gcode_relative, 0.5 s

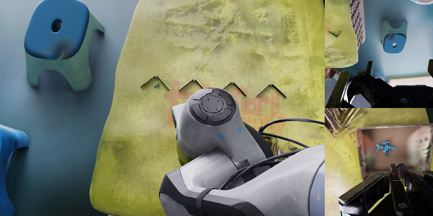R 325 -45 71, -2 2 -100, -90 43 3, 11. L 349 361 394, 48 -1 -88, 1 100 -1, 88. Camera 70 3 950, 43 3 -90, 7 -100 0

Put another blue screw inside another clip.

T1 G91 G1 X0.0 Y0.3 Z-0.4 A0.0 B-0.3 C0.0 S0.1
